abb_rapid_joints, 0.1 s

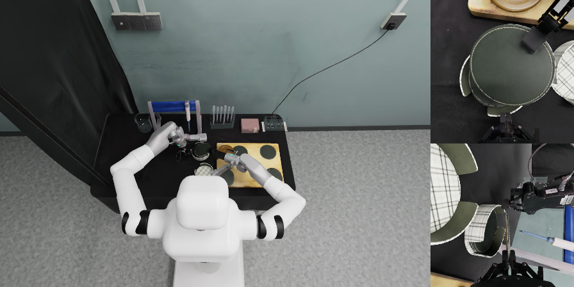R joints 37 39 -62 -86 -44 -16 10, 488 -2 88, 47 79 -39, 20 34 92, 4. L joints -70 29 83 -68 -15 43 -58, 498 115 43, 6 -27 -96, -98 -21 0, 0. Camera -153 -29 1329, 49 -1 -87, 2 -100 2
T_ROB_R: MoveAbsJ [37.3,39.5,-61.8,-86.4,-43.5,-16.0,9.9], vmax, fine, tool0;
T_ROB_R: g_MoveTo 3.7;
T_ROB_L: MoveAbsJ [-69.8,29.0,83.3,-68.0,-14.9,42.6,-57.9], vmax, fine, tool0;
T_ROB_L: g_MoveTo 0.0;

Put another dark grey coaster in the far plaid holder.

T_ROB_R: MoveAbsJ [37.6,36.5,-62.3,-82.9,-45.0,-16.3,8.7], vmax, fine, tool0;
T_ROB_R: g_MoveTo 0.0;
T_ROB_L: MoveAbsJ [-69.5,28.8,83.2,-67.6,-14.9,42.2,-57.8], vmax, fine, tool0;
